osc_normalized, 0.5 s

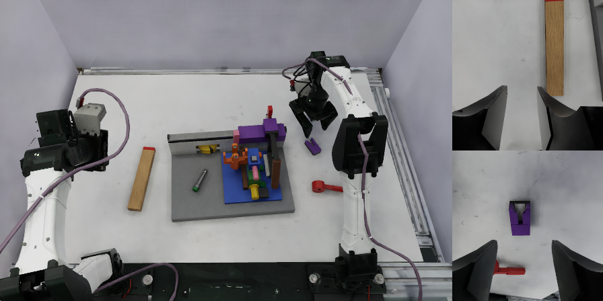R 441 -273 77, 4 1 -100, 44 -90 1, 61. L 271 340 195, 64 -8 -77, -15 -99 -3, 35. Camera -168 9 954, 52 0 -86, -1 -100 0

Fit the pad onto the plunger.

[0.005, 0.002, -0.001, 0.003, -0.006, 0.011, -0.40, -0.002, -0.001, 0.002, 0.000, 0.000, 0.000, 0.21]
